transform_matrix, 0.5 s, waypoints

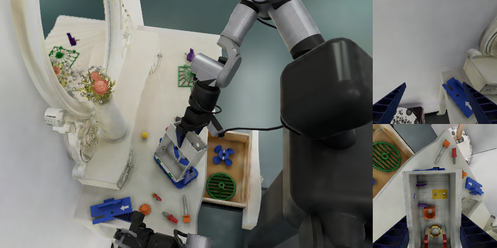R 345 -131 159, 15 51 -85, 59 64 49, 65. L 530 214 194, 94 -16 -29, -16 -99 1, 103. Camera 280 334 1124, 7 -49 -87, -99 -14 0
right matrix: -0.790 0.594 0.152 0.345 0.578 0.640 0.506 -0.131 0.203 0.488 -0.849 0.159; gripper: 0.065
left matrix: 0.290 -0.162 0.943 0.530 -0.037 -0.987 -0.158 0.214 0.956 0.011 -0.292 0.194; gripper: 0.103

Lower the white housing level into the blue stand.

right matrix: -0.748 0.663 -0.021 0.359 0.625 0.715 0.313 -0.116 0.222 0.221 -0.950 0.170; gripper: 0.024
